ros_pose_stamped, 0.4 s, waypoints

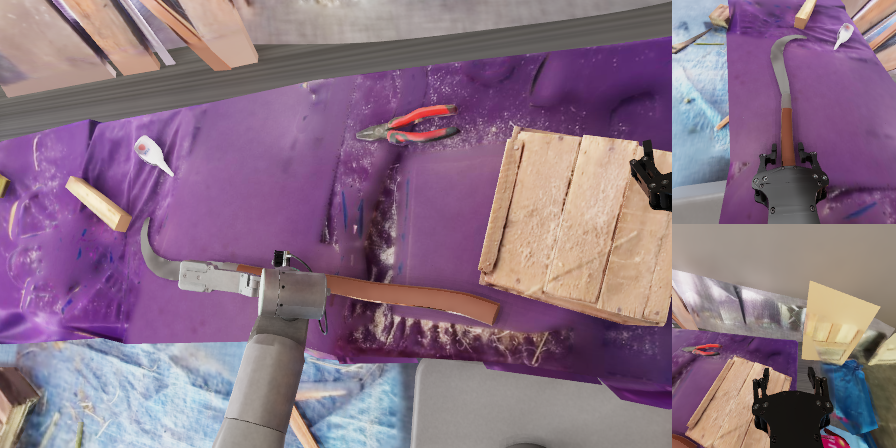R 472 -223 216, 82 11 -57, 14 -99 0, 70. L 332 376 25, 10 64 -76, 99 -6 8, 41. Camera 302 -195 849, 13 49 -86, 8 -87 -48
right_pose: {position: {x: 0.4716, y: -0.2231, z: 0.2163}, orientation: {x: -0.883, y: -0.062, z: -0.464, w: 0.031}}
right_gripper: {position: 0.0700}
left_pose: {position: {x: 0.3317, y: 0.3760, z: 0.0246}, orientation: {x: -0.675, y: -0.652, z: -0.278, w: 0.207}}
left_gripper: {position: 0.0409}

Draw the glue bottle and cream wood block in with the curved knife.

left_pose: {position: {x: 0.3334, y: 0.3760, z: 0.0186}, orientation: {x: -0.676, y: -0.652, z: -0.276, w: 0.205}}
left_gripper: {position: 0.0000}
